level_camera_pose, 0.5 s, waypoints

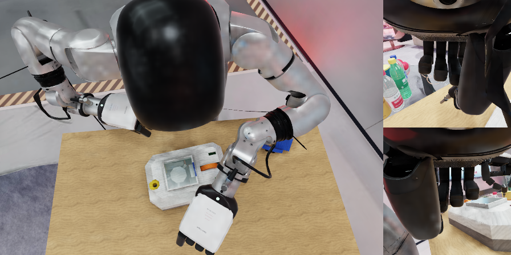R -95 621 298, 58 80 17, 81 -54 -24, 26, tips 5 93 209, -10 166 199, -14 78 131, -32 80 122, -51 87 115. L 10 610 8, -30 94 18, 61 4 79, 17, tips -58 -98 195, -70 -161 185, -50 -79 119, -66 -79 108, -83 -84 96. Camera 895, 0 92 40, 100 0 0
R476655324558580517581446476026t500500500i500500500m500500500r500500500l500500500 L503653252470594518561504579017t500500500i500500500m500500500r500500500l500500500

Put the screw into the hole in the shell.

R476655324558580517581446476030 L479645269428555543552501585000
